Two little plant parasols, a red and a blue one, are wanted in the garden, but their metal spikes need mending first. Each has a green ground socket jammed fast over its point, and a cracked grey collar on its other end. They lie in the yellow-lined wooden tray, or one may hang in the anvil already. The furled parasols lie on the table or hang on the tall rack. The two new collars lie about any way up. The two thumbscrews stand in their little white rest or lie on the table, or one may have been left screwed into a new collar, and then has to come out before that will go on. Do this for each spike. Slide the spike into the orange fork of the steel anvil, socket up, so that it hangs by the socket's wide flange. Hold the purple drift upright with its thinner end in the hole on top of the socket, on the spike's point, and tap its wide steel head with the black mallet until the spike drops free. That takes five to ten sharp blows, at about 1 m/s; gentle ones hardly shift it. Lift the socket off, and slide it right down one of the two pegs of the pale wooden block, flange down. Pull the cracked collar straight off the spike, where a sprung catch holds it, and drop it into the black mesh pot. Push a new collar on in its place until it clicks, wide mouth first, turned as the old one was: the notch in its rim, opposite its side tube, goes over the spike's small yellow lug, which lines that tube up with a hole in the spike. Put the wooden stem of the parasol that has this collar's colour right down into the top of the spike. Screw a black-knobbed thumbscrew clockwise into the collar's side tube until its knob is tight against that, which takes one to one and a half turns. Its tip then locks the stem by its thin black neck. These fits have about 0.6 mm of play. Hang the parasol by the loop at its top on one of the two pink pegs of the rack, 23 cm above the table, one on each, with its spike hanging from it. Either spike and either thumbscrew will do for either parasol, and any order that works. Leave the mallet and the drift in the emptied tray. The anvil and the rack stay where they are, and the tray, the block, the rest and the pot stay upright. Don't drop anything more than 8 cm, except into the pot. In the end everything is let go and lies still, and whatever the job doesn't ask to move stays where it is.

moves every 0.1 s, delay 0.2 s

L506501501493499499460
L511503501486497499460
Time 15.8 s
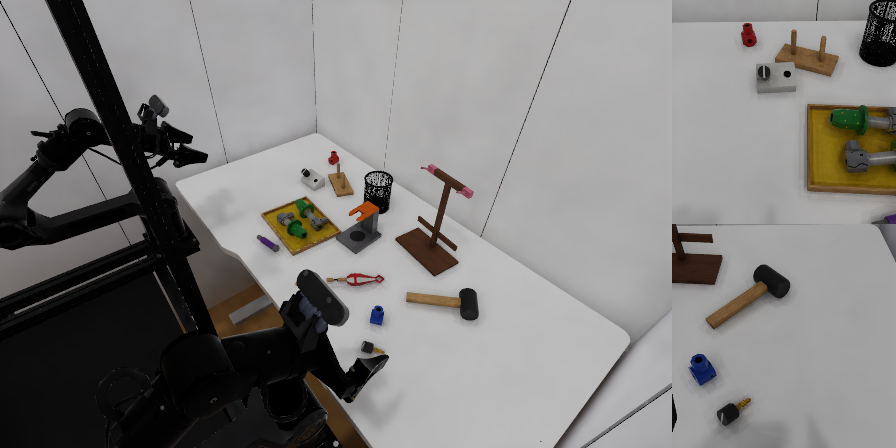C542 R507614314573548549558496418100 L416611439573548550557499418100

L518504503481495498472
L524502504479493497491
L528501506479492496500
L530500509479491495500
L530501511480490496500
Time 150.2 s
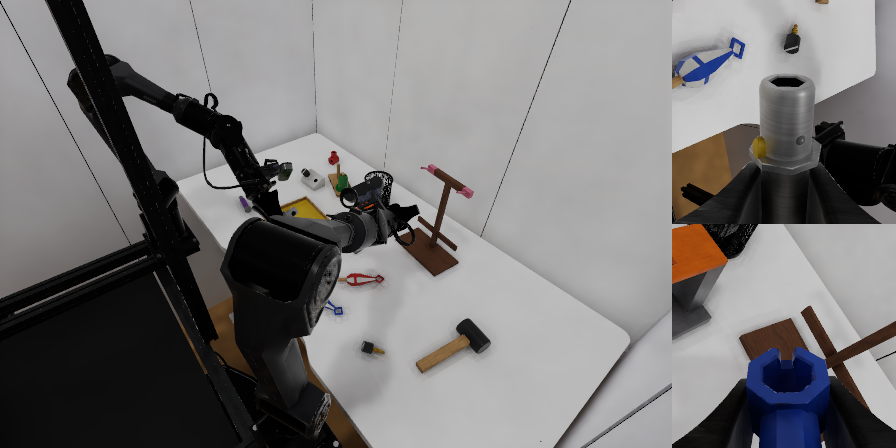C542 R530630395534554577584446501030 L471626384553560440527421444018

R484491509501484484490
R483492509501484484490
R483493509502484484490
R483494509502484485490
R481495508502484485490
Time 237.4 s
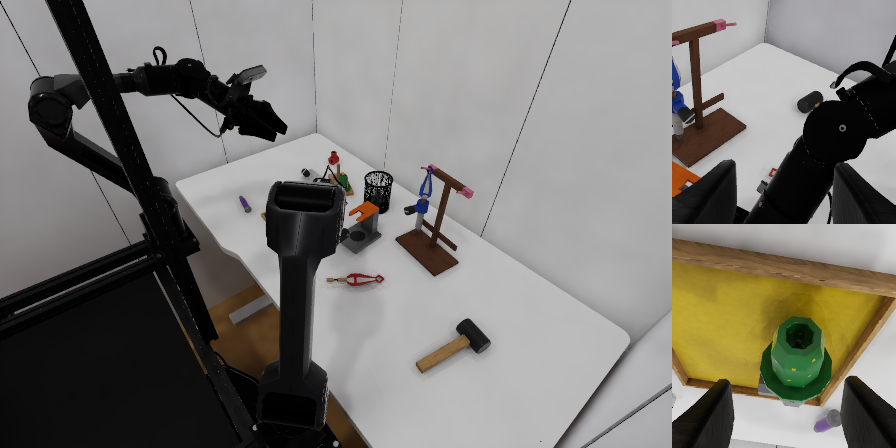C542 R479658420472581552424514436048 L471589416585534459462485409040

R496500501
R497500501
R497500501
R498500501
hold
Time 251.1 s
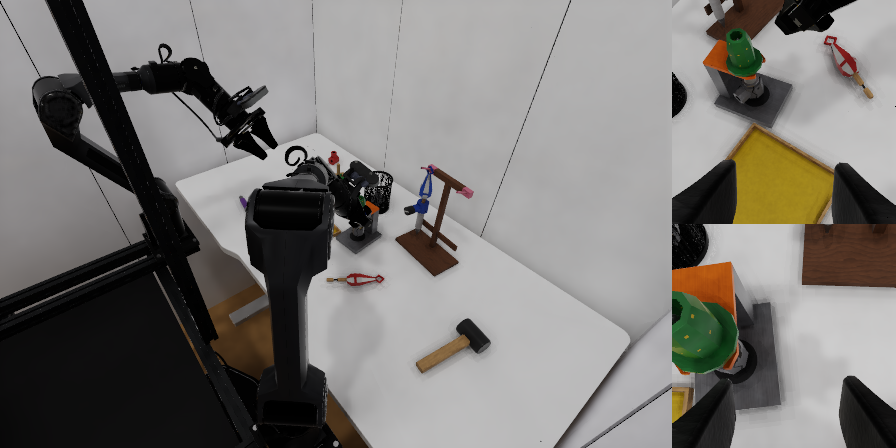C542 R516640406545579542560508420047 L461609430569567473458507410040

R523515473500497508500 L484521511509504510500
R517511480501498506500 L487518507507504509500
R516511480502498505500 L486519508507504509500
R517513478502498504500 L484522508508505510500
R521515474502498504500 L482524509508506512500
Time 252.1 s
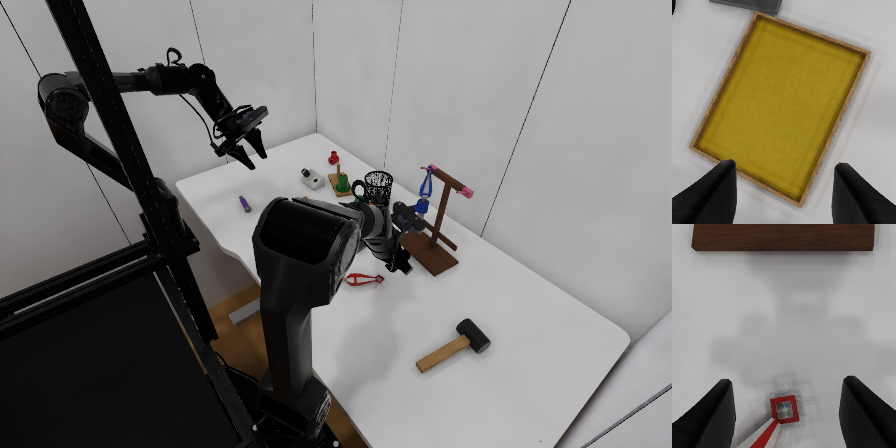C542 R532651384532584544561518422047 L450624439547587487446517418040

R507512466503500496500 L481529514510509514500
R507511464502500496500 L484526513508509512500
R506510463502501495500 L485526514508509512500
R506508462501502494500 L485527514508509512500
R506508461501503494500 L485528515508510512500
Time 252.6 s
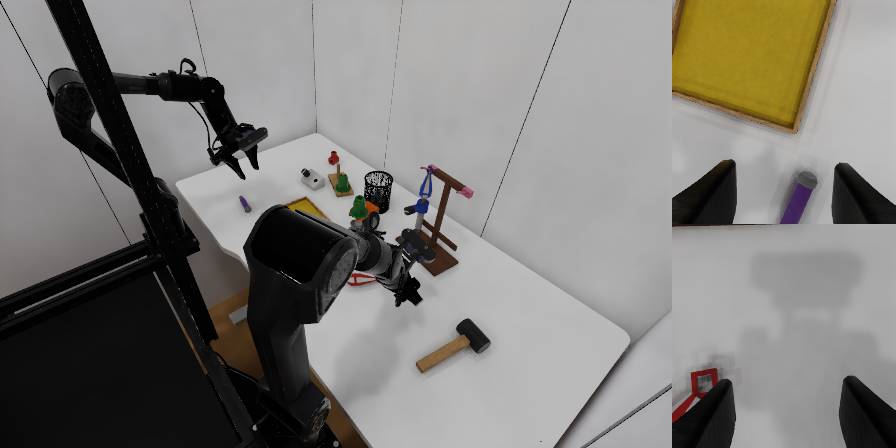C542 R536657370534582545561518422047 L442635445527596494434514426040

R504505473501502495500 L489521510506507509500
R504504473500503494500 L489520511505508509500
R505503468499504493500 L489522512505509509500
R506505460498505492500 L487526515506510511500
R504504471498505495500 L489520511505508508500
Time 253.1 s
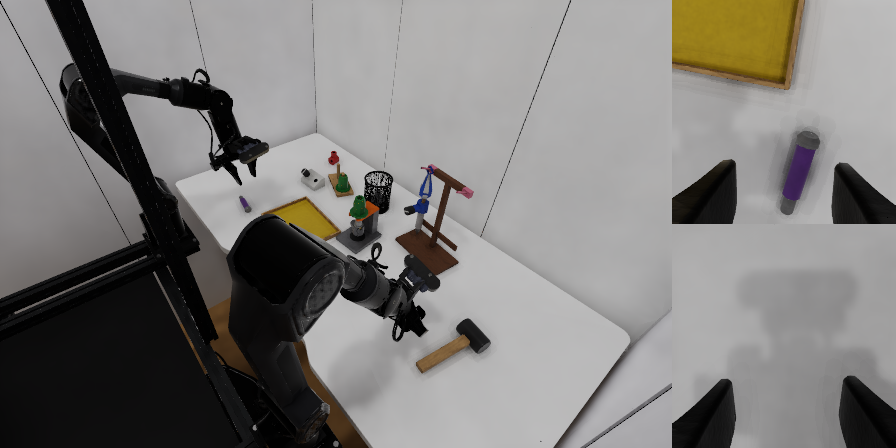C542 R537660357540580544559514421047 L438643450516599499426511433040

R504503472498505495500 L489520511505507508500
R504502472497505494500 L490520511504508508500
R504503470497506494500 L490520511504508508500
R503502474497505495500 L490517510504508507500
R503501479498504496500 L491514508503507505500
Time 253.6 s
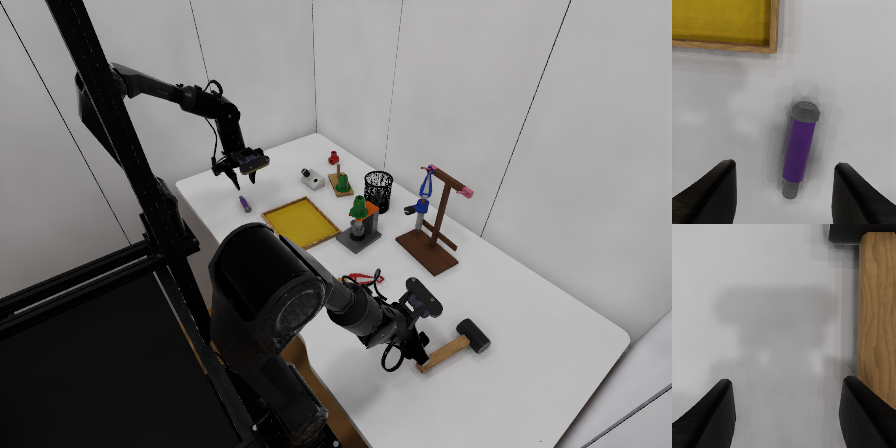C542 R539662342550578537553506416047 L434652455504600504419506442040

R503500486499503497500 L493511505502505504500
R502500489499502497500 L494510504502505504500
R501500490499502497500 L493510504502504504500
R501501490499502498500 L493511505502505504500
R501501489499502498500 L493511504501505504500
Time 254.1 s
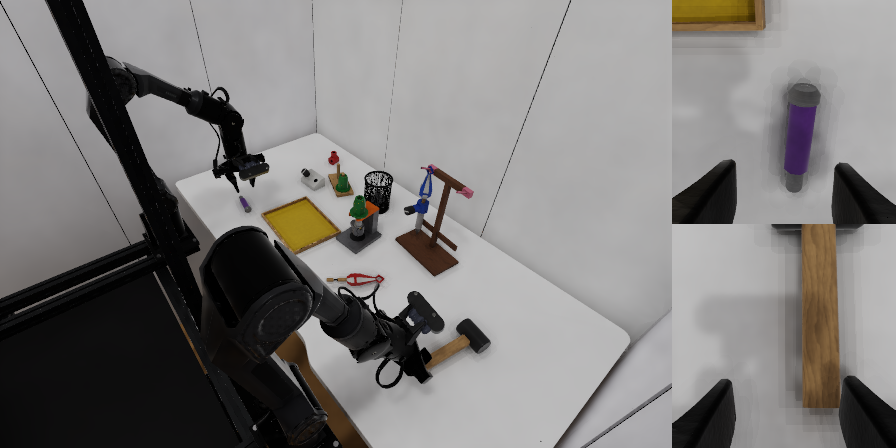C542 R540663335554577533549503413047 L433656458500600507415503447040

R501500489499502498500 L493510504501505504500
R501500490499502498500 L493510504501505504500
R500500492 L493508503501504504500
R500500495 L494506502501503503500
R500500498 L495504501501502502500
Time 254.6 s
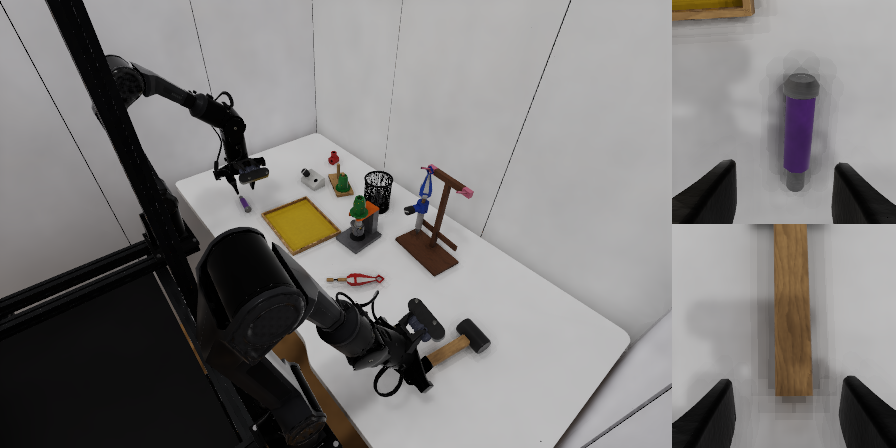C542 R540663331557577530546500411047 L432659460496600508413501451040

L495504500
L495503500
L495503499
L496502500
L498501500
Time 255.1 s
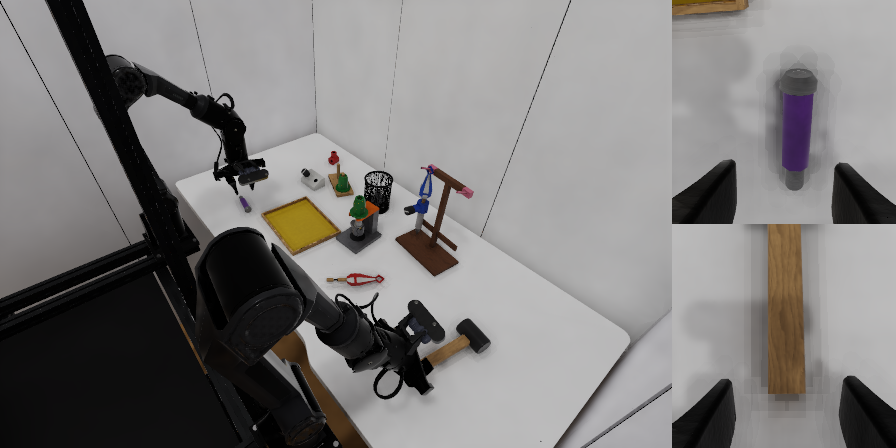C542 R540663330557577529547499412047 L431660460496599509412501452040

hold
hold
hold
R505507504 L499515502499500500500
R510513507 L497528503498499500500
R513516509 L497533504
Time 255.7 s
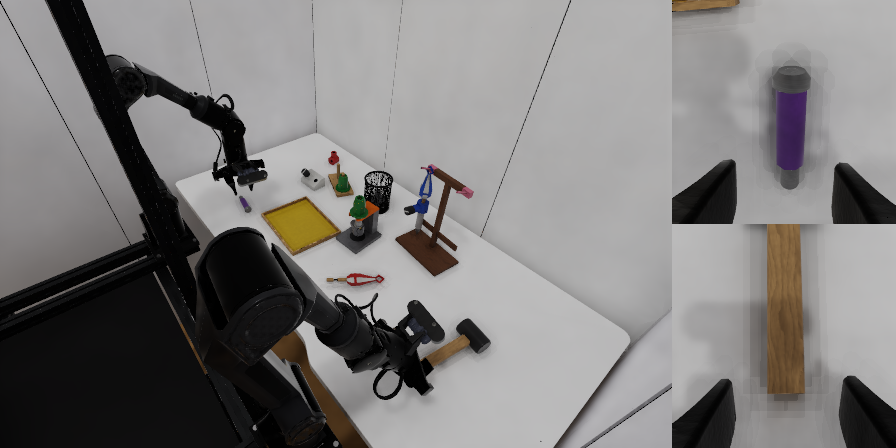C542 R540663330558576529547499412047 L430661460494599509412500453040

R513513509 L498528505499499499500
R514511510 L500519504
R514510510 L501512503
R514509509 L501508501
R512508508 L500506501
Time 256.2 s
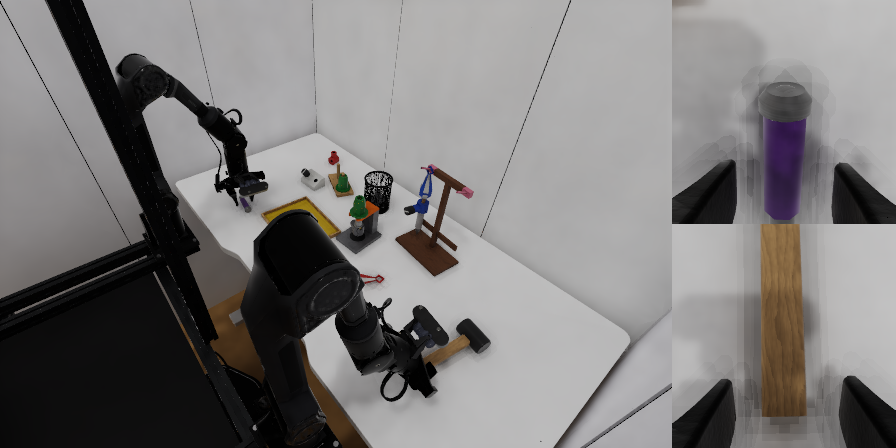C542 R543670331557577528546499411047 L429672461494600507413499451040

R511507507 L500505501
R510506506 L499504501
R510506506 L499504500
R510506506 L499504500
R509505505 L500504500
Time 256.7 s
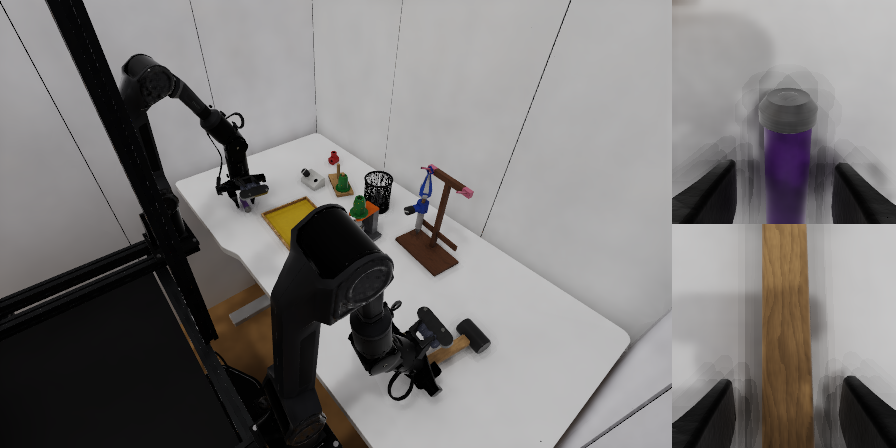C542 R546673333557577529547498411047 L429674462495600507412499452040

R508502504 L500503501
R506501503 L500501500
R505500503
R504500503
R504500503
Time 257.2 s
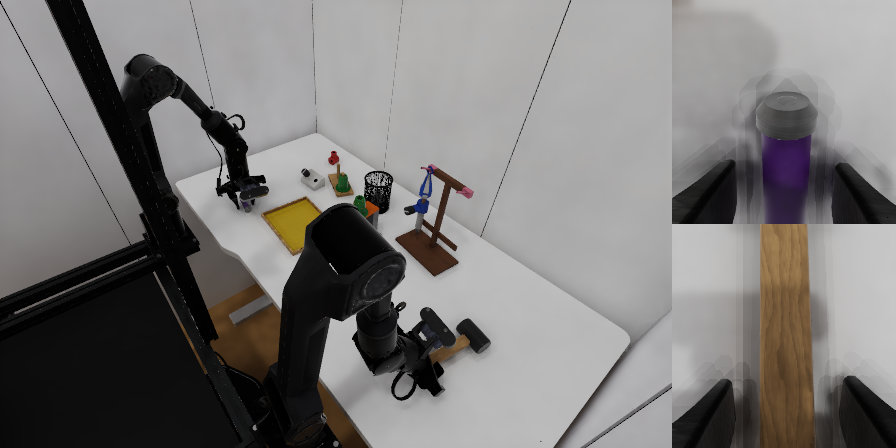C542 R548675334557577529546498411047 L429675462495600507412499452040

R504500503
R503501502
hold
hold
hold
hold
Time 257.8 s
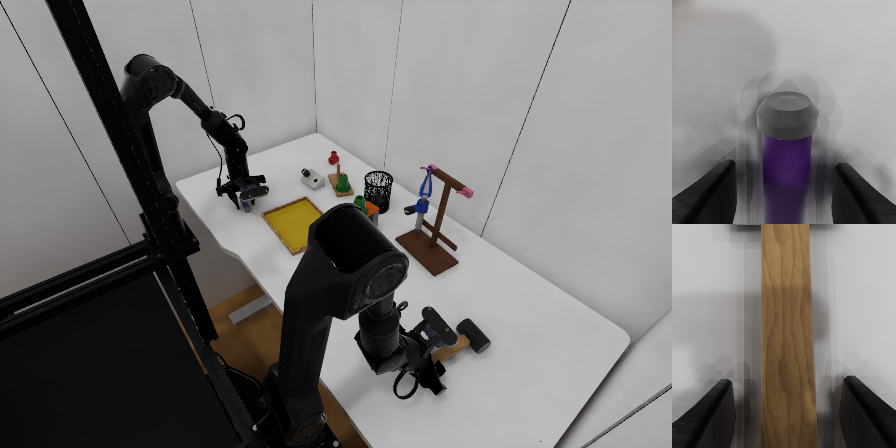C542 R549675335558576529547499411047 L429675462495600507412499452040

R500500500500500499460 L500501500500500500460
R500500500500500499460 L500501500500500500460
R500500500500500499469 L499498500500500500476
R499500500500500500479 L499498500500500500485
R499500500500500500479 L499498500500500500485
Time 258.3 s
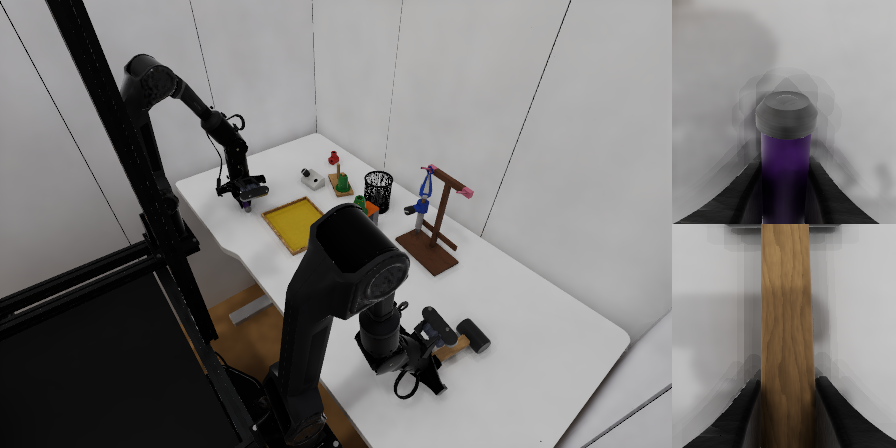C542 R549675335558576529546499411022 L429675462495600507413499452017

R499500500500500500479 L499498500500500500485
R499494500 L500492500
R499488500 L500485500
R499485500 L503471500501499499490
R501482501 L506460501501498497490
R504483503 L507466501501498497490
R506481504501499496490 L515472502502495493490
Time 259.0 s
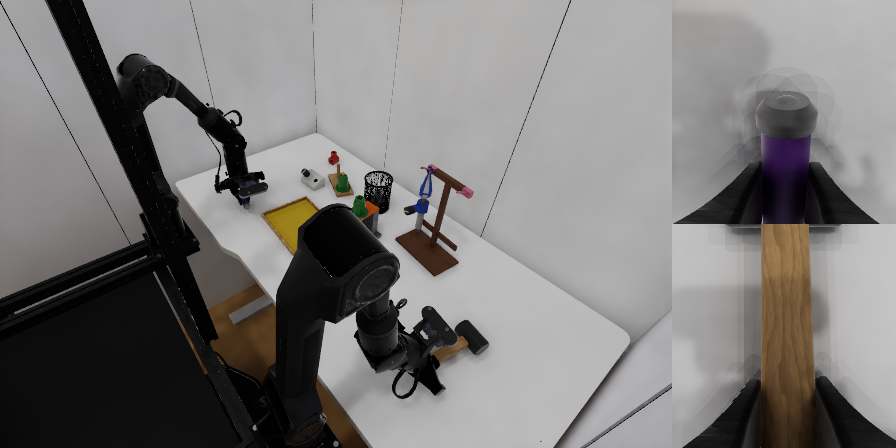C542 R548674334556578528546499411022 L429671462495600509413500451017

R508478505502499495490 L523476505504491490490
R509476507502499495490 L533477506505487485490
R509475508502499495490 L539479506505485483490
R509474509502498494490 L543481505505485481490
R508475510503497493490 L546482505504485479490
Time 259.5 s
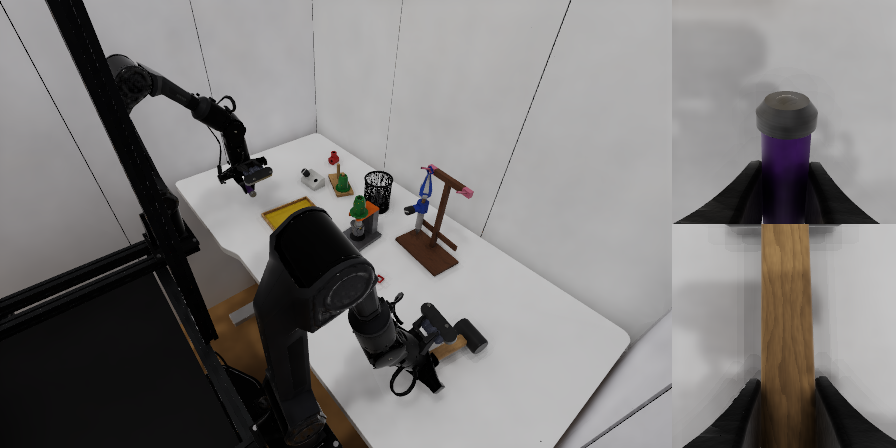C542 R546670333554579527546499411022 L435662464503599513419510442017

R506473516503494492490 L548481503503485478490
R504471521503492490490 L549481502502485477490
R501471524503490489490 L549481499501486477490
R501471525504490489490 L549481498500486477490
R499473524504490489490 L548481496498487477490
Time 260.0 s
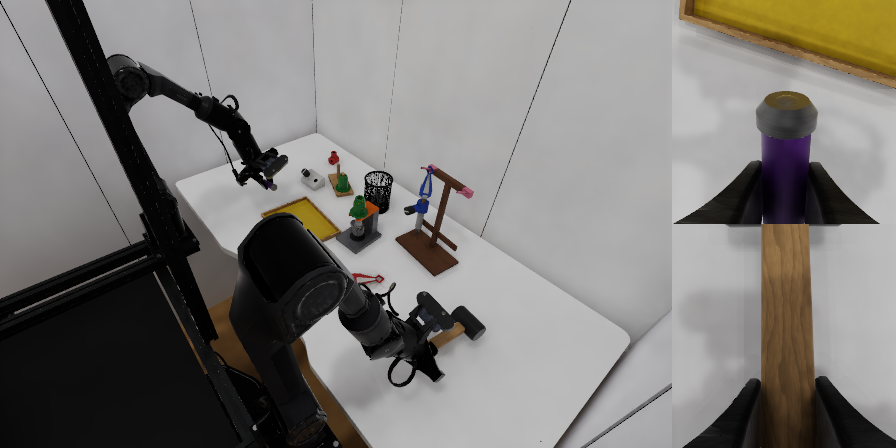C542 R545665337556577531552497414022 L451658465524595520438531428017

R497473524504490489490 L548480495497487477490
R496473523504489489490 L548478493496488477490
R496474522504490489490 L547477492495488476490
R495474521504490489490 L546475490494488476490
R494474521504490489490 L545473489493489476490
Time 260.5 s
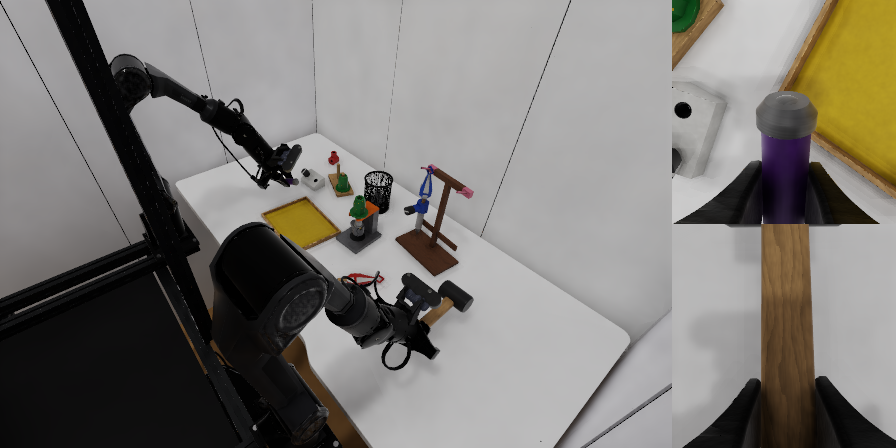C542 R542659345557572540563494422022 L467654462545586523462542418017

R494473520504490488490 L544471488492490476490
R494472521505490488490 L542470487492491476490
R494472521505490488490 L541468486490491476490
R495471521505491488490 L539466486489491476490
R495470521505491488490 L538464485489492477490
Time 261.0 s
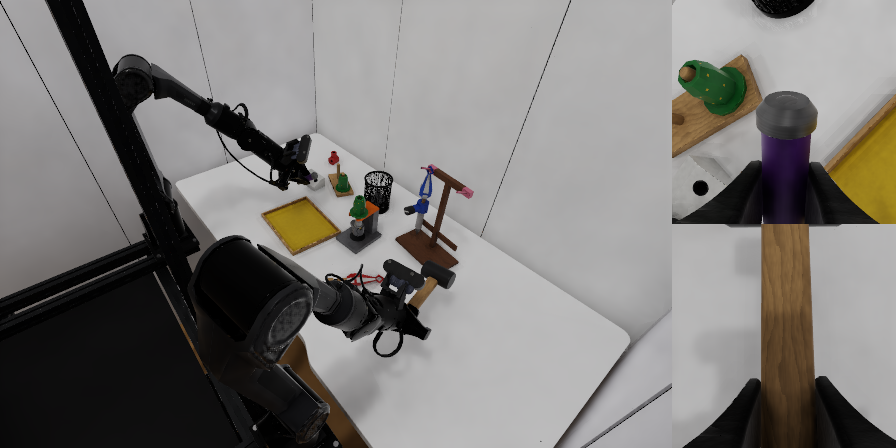C542 R537654351555567549573489433022 L482647457564574522486540409017

R495470521506491488490 L536463484488492476490
R496469521506491488490 L534462483487493477490
R496467522507491487490 L533462483486494477490
R497466523507491487490 L532461482486495477490
R498465524507492487490 L530461481486496477490
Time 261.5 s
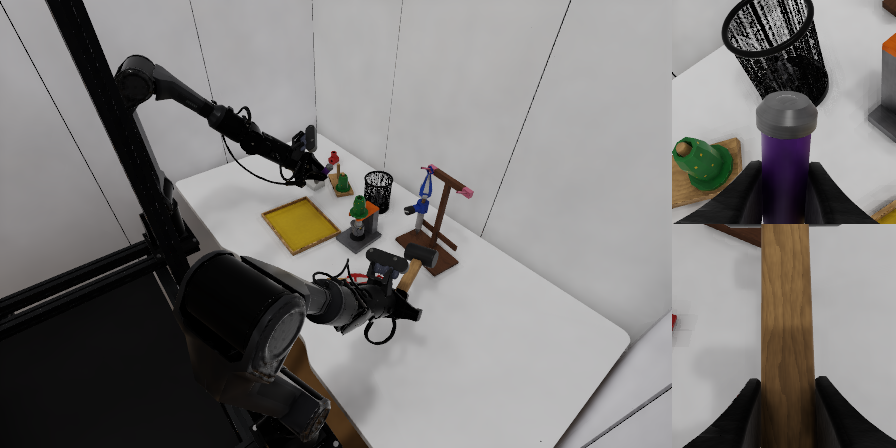C542 R532650358553562557581482444022 L494638451578559520507524403017

R499464525508492487490 L529461480486497478490
R500462526508492486490 L527462480485497478490
R500461526509493486490 L526464479484498478490
R499460527509493486490 L525465479483498478490
R499459528509493486490 L523468480482498480490
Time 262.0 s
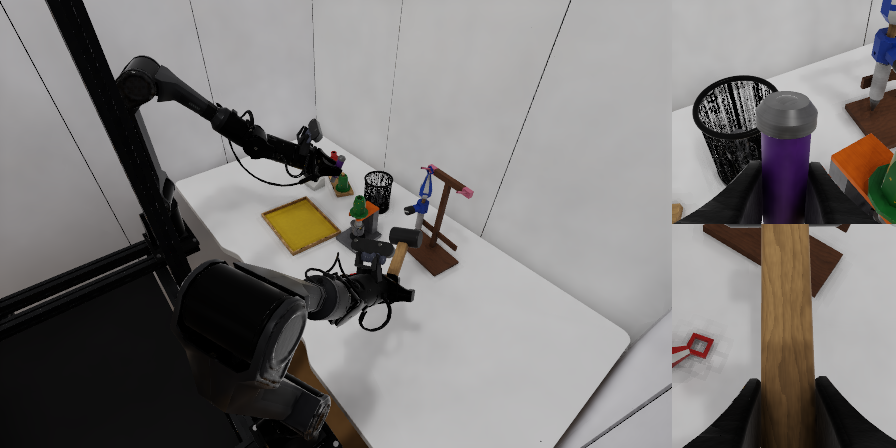C542 R528645364551557565586474456022 L503629443590542515516501401017

R498458529510493487490 L522471481483499481490
R498458528510494487490 L521476480482500482490
R498460527510494488490 L520479478481500482490
R498463524509495490490 L518485479482501483490
R498466522509496491490 L516489480484501484490
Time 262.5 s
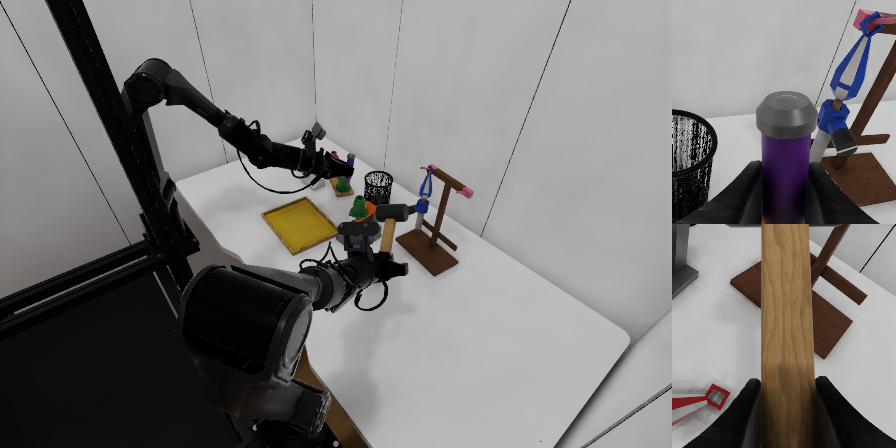C542 R525637373549547573586464465022 L511625436596526510517473405017

R497466521509496491490 L512493486489501488490
R497466520509496492490 L508495490494501491490
R497466519509497493490 L505494494497500493490
R497467518509497493490 L503492496499500494490
R497469516509498494490 L502491497499500495490
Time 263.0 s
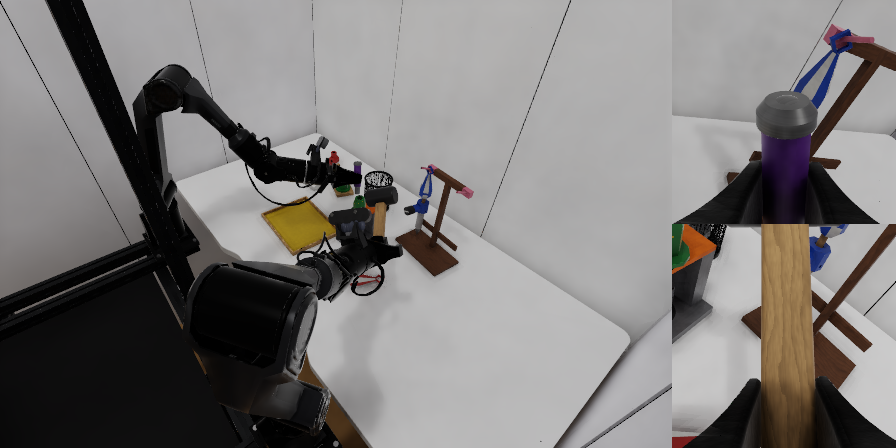C542 R522632379547542578586458471022 L515627430599516506512455412017

R499470514509498494490 L502490498500500496490
R499471513509499495490 L502490498500500496490
R501472511508500496490 L502489498500500496490
R500472511508499495490 L502490498500500496490
R500472511508499496490 L502491497500500496490
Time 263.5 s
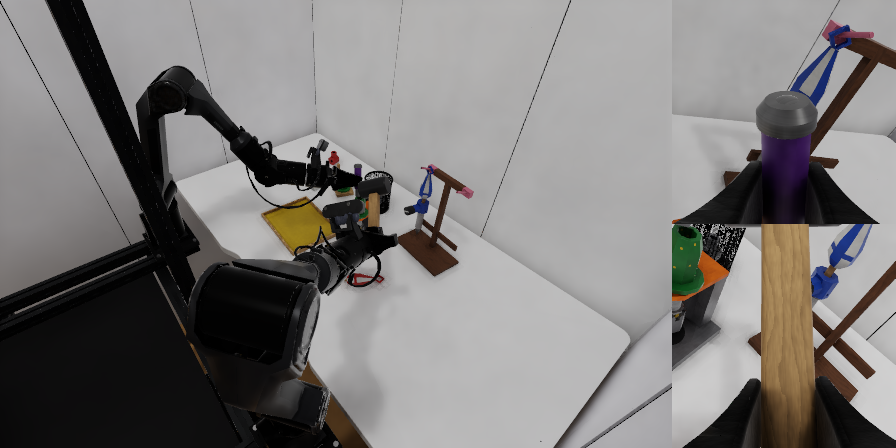C542 R520629382545539580586455474022 L515628429599515505512455412017

R499472511509499496490 L502492497500500496490
R500474510508499496490 L502491497500500496490
R501475508508500497490 L502490498499500496490
R502476508508500497490 L502489498499500496490
R502476508508500497490 L502489498500500496490
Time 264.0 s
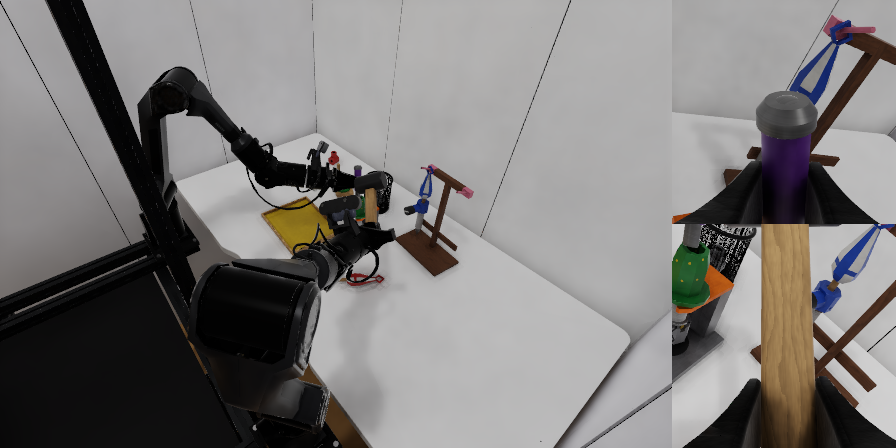C542 R519627384544537582585454475022 L515629429599515505512455412017

R503476507508501497490 L502488498500500496490
R503476507508501497490 L502488498500500496490
R503479506507501497490 L502490499500500497490
R502486503505501499490 L502491499
R501492501 L501492500
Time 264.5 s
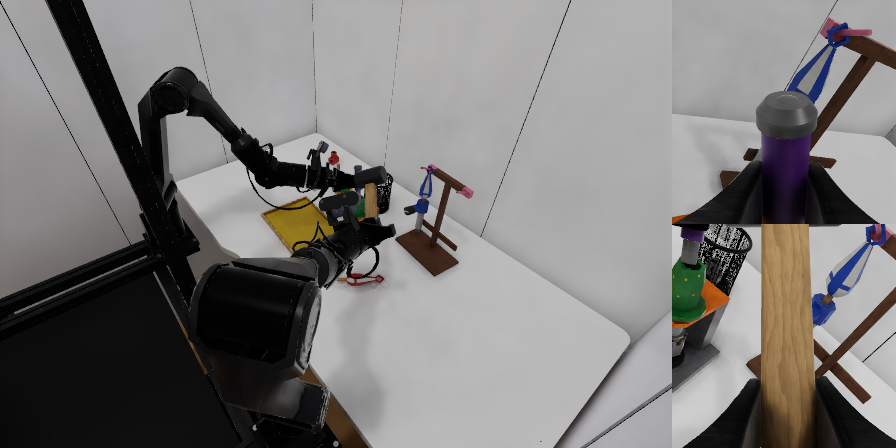C542 R519625385544534583585453474022 L516628429599514505511454412017

R500496499 L501492500
L501494501
L501497500
hold
hold
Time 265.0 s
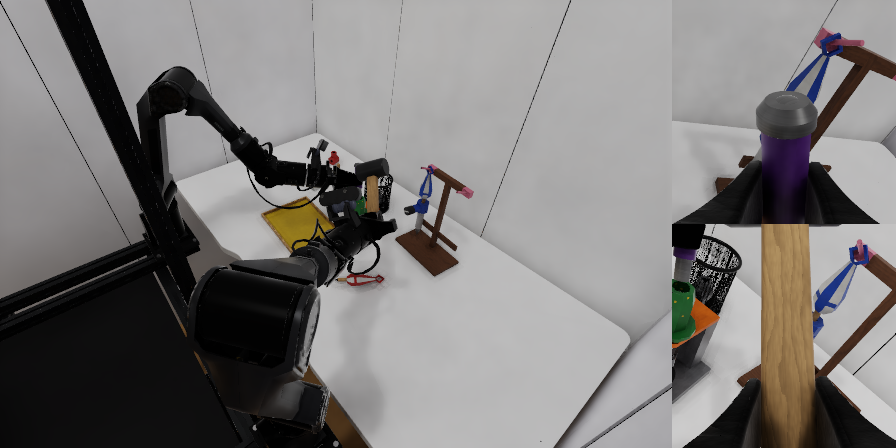C542 R520621386545530584584453472022 L516626429599512505510453412017

hold
L501502502501500499490
L502503504501499498490
L501505504
L501508503
L500509503
L500510503
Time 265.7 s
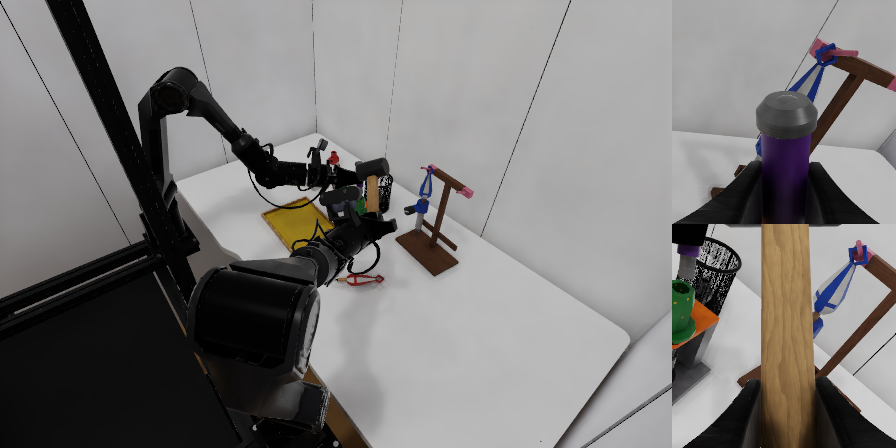C542 R520621386545530584584453471022 L516625429599509505509453412017

L500510503
L499511503
L499511503
L499511503
L499512503
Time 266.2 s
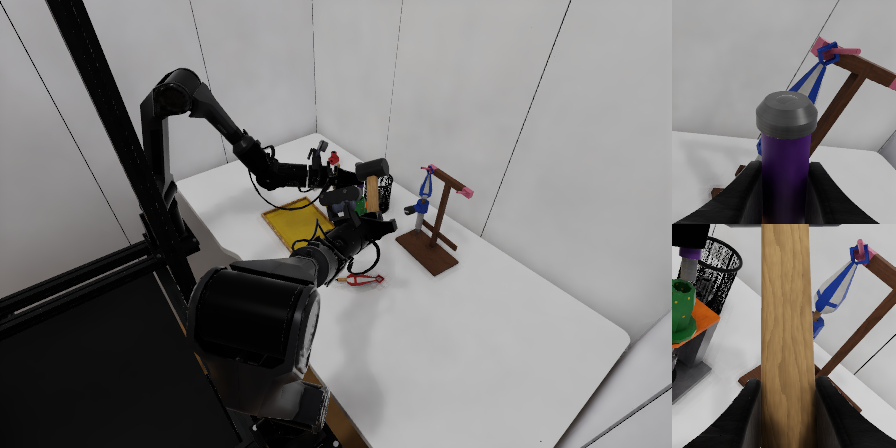C542 R520621386545530584584454472022 L517626429600508506509453412017

L499513503
L498513503
L498512503
L498511503
L498511503
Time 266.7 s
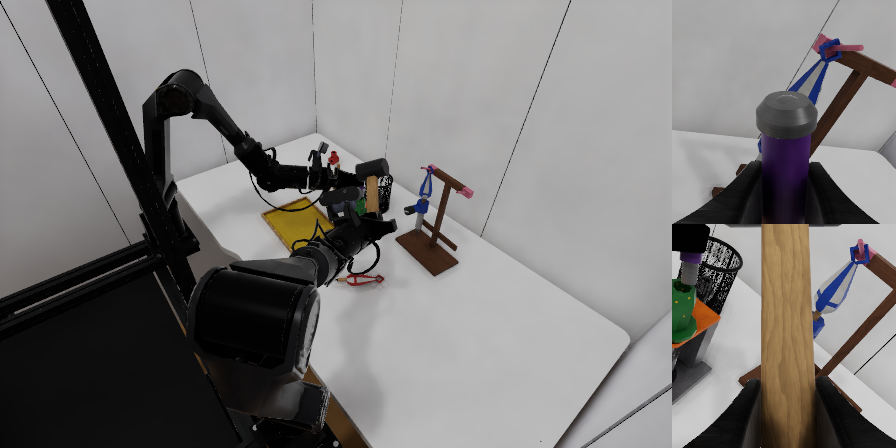C542 R520621386545530584584454472022 L517627429600508506509453412017

L498511503
L498511503
L498510503
L498509502
L498506501
L499503501
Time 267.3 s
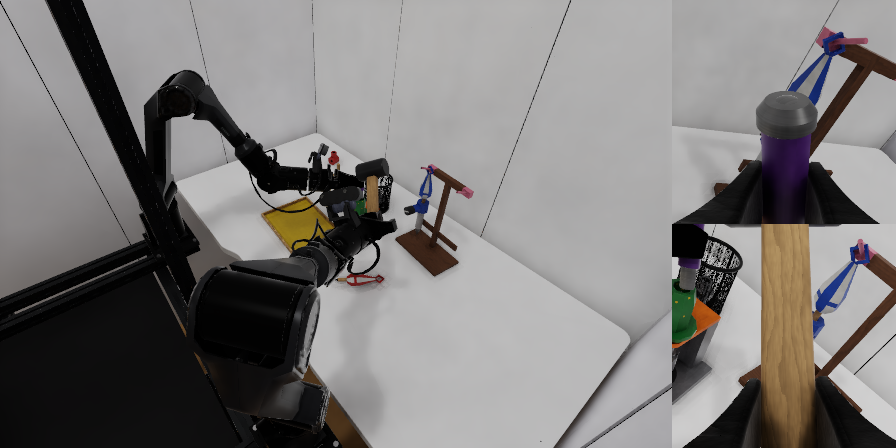C542 R520621386545530584584454472022 L517629429599509506509454412017

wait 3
L499502502
L499504504500500501490
L499503504
L499500503
L499499503
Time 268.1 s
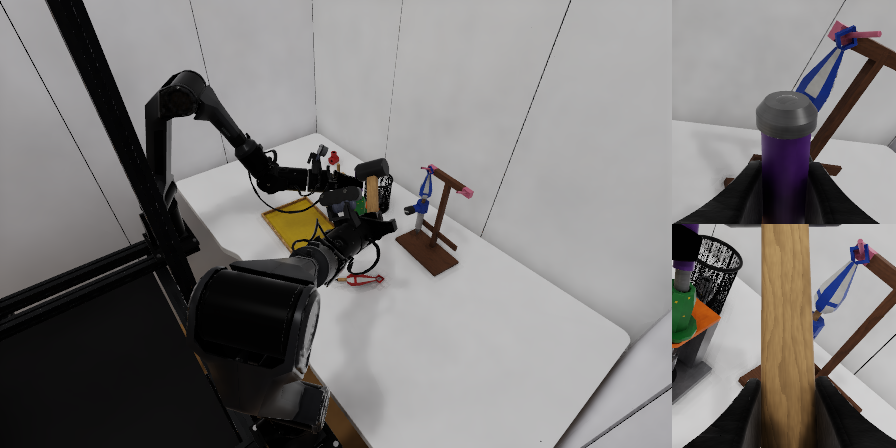C542 R520621386545530584584454472022 L516630430599510507511454412017

L499499504
L499499503
L499499502
L500499500502500500490
L500498498506500501490
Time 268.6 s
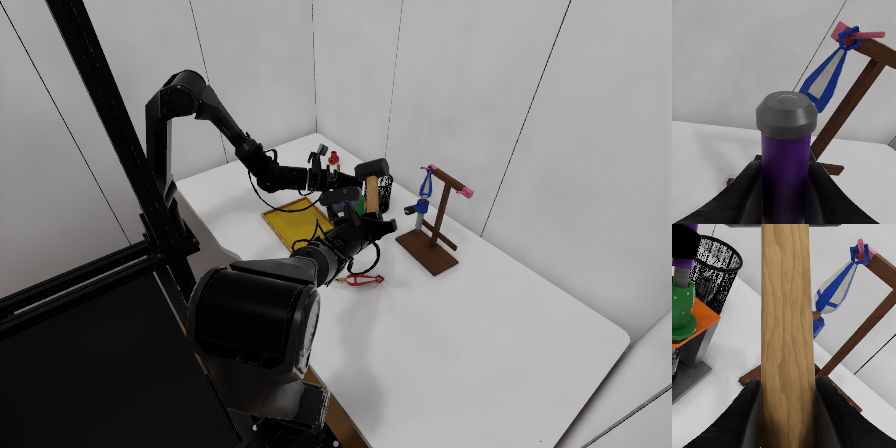C542 R520621386545530584584454472022 L516630431599510506510454412017

L500498496510500502490
L500499494513500502490
L501499493515499503490
L501500492517499503490
L501501492518499504490
